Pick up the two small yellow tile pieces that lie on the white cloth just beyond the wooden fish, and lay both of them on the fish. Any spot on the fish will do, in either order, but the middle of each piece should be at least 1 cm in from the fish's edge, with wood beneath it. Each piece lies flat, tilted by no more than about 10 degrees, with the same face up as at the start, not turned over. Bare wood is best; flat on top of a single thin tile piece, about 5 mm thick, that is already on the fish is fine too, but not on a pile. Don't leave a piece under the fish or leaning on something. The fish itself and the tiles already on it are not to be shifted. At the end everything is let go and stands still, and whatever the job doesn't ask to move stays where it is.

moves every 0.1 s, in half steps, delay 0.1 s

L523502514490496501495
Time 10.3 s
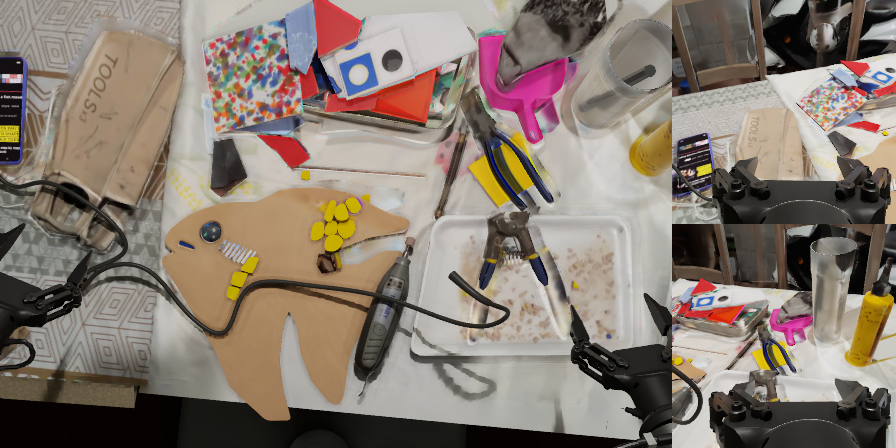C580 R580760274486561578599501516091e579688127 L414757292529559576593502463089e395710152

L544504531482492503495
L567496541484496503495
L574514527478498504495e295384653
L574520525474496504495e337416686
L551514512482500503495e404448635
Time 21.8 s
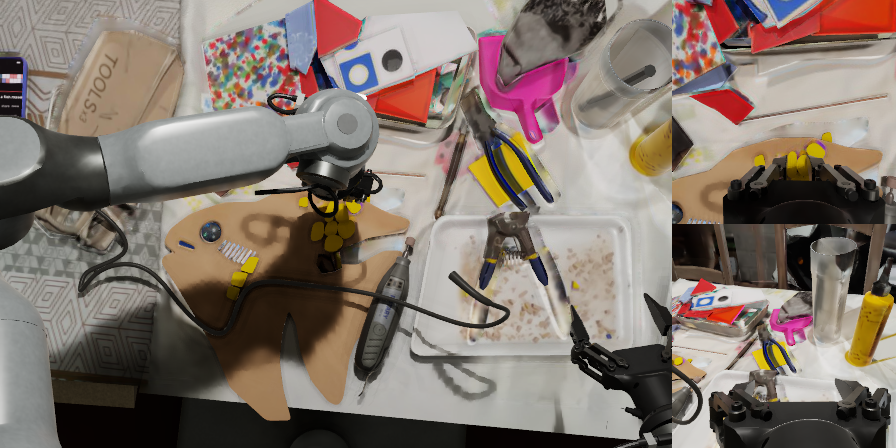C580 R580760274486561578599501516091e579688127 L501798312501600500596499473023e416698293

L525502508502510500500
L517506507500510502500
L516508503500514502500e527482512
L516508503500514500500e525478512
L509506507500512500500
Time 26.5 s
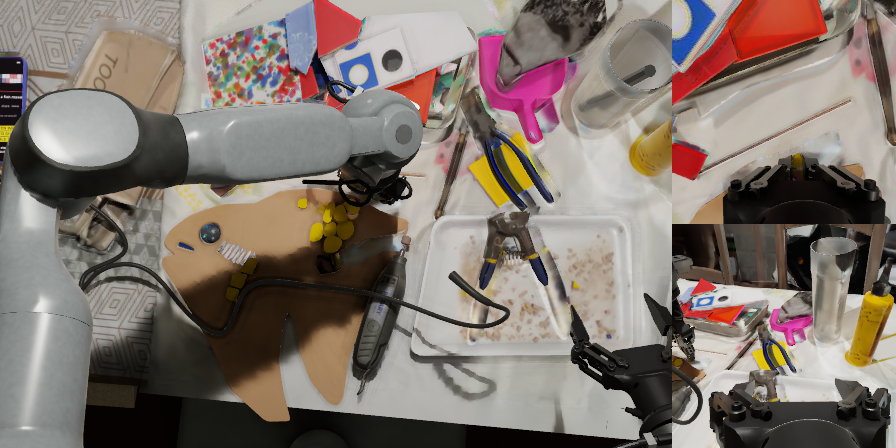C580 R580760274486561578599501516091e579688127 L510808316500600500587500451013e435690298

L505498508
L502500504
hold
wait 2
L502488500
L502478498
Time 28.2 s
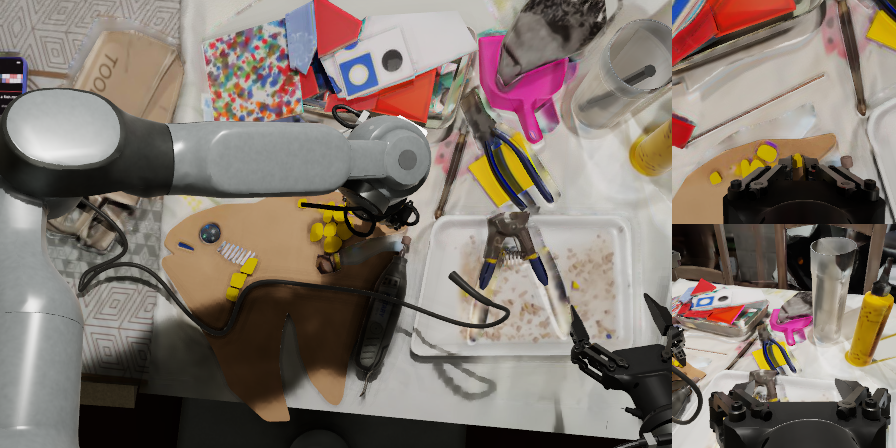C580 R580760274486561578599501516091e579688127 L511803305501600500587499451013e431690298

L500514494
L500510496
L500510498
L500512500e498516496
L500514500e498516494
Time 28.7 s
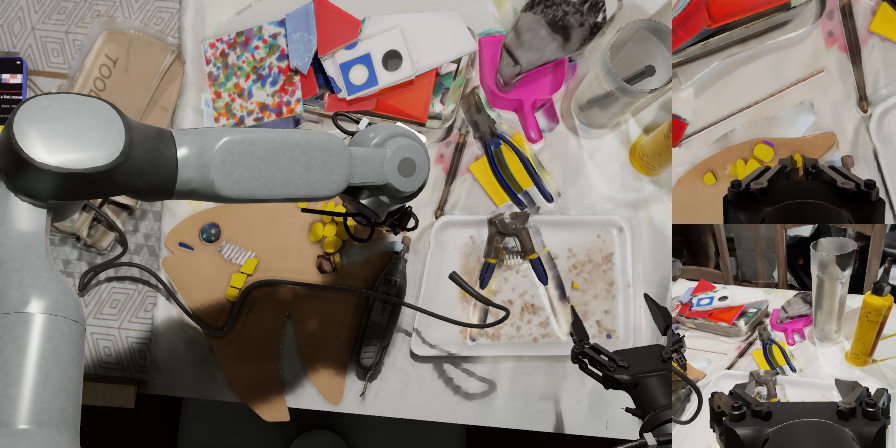C580 R580760274486561578599501516091e579688127 L512806304500600500587500451013e432692298

L500508500
hold
hold
hold
hold
L500498500500500500514
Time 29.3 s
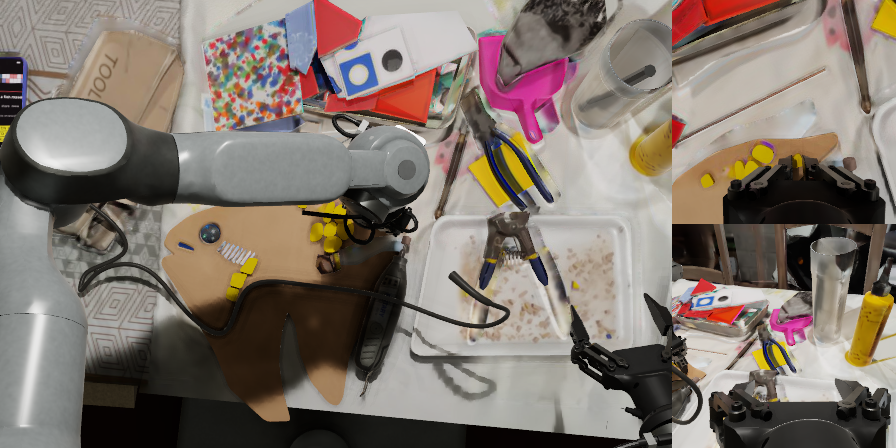C580 R580760274486561578599501516091e579688127 L511807304500600500587500451013e432694297

L500498500500500500512
L500496500500500500508
L500494500
L498482500
L498472500
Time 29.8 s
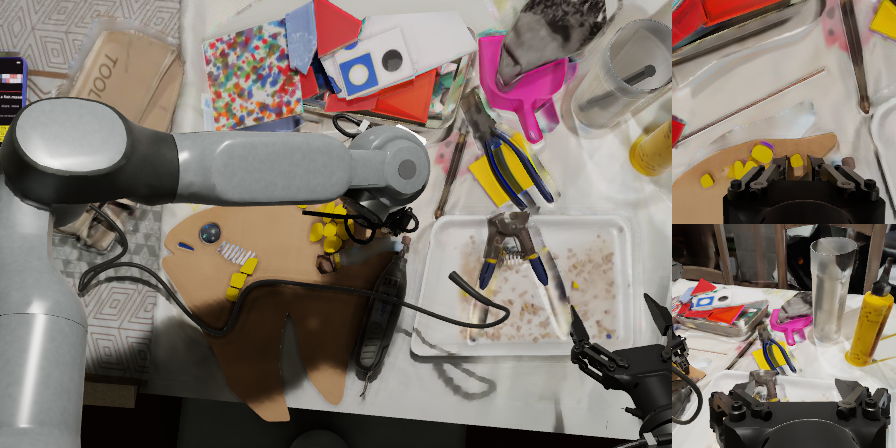C580 R580760274486561578599501516091e579688127 L511806304500600500587500451024e431692298

L498452498500500500512
L495438492500500500512
L493428488502500498525
L490424479502500498519e466472502
L490438477500502500521e472480500
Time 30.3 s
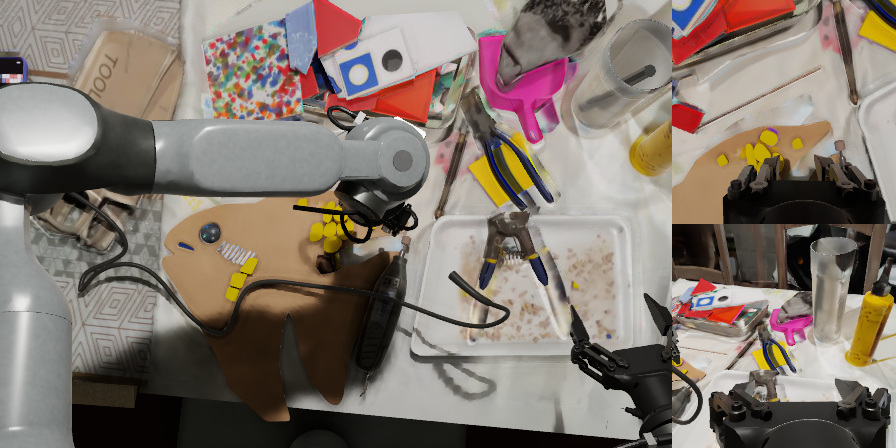C580 R580760274486561578599501516091e579688127 L509790302500600500588500452050e427686299

L494454476500502500512
L495478486500500500507
L498492496
hold
hold
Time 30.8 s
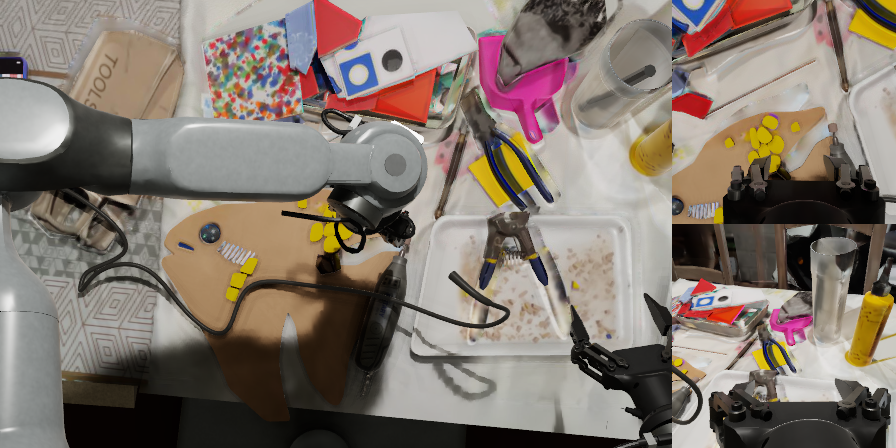C580 R580760274486561578599501516091e579688127 L508785299500600500587500451061e423683299

hold
hold
hold
hold
hold
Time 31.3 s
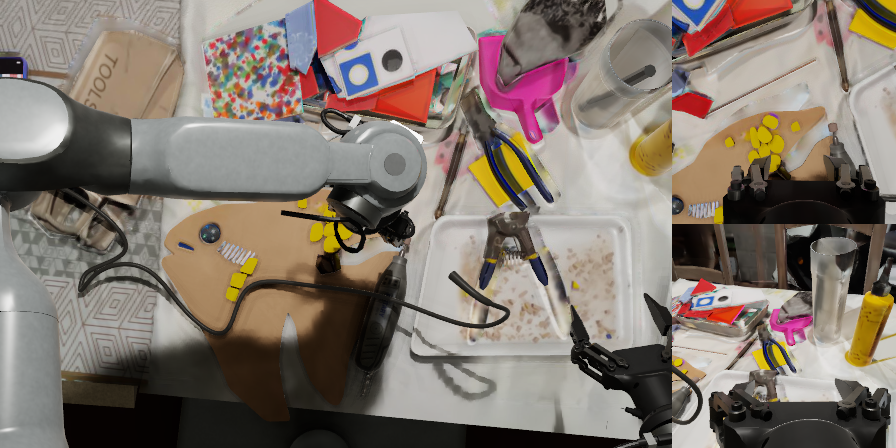C580 R580760274486561578599501516091e579688127 L508785299500600500587500451061e423683299

hold
hold
hold
hold
hold
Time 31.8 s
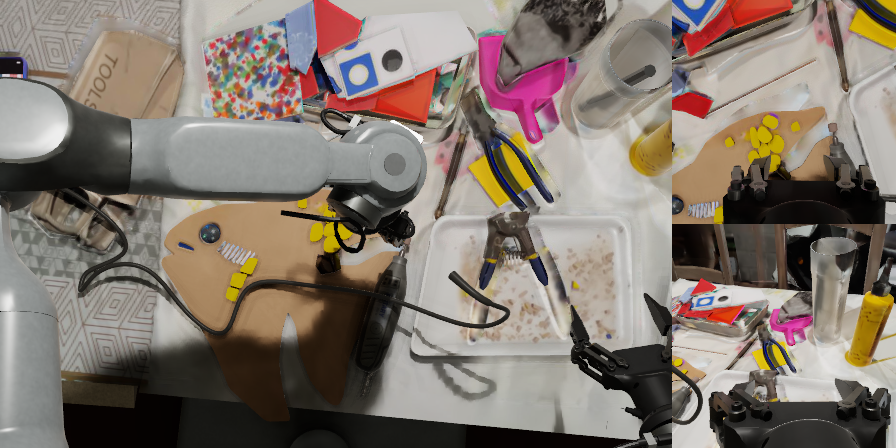C580 R580760274486561578599501516091e579688127 L508785299500600500587500451061e423683299

done
